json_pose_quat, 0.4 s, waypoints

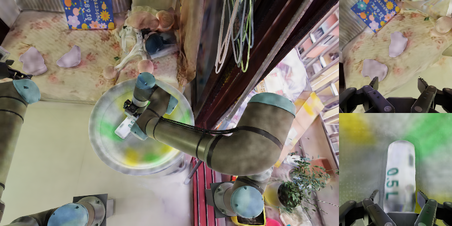R 438 116 474, -14 29 -95, 62 77 14, 79. L 589 549 727, 59 -2 -81, -56 -73 -39, 83. Camera 81 4 1362, 39 -9 -92, -9 -99 5
{"right": {"position": [0.438, 0.116, 0.474], "rotation": [0.116, -0.318, -0.934, -0.117], "gripper": 0.079}, "left": {"position": [0.589, 0.549, 0.727], "rotation": [0.104, -0.883, 0.354, -0.290], "gripper": 0.083}}

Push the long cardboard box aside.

{"right": {"position": [0.405, 0.088, 0.621], "rotation": [0.053, -0.329, -0.941, -0.056], "gripper": 0.078}}
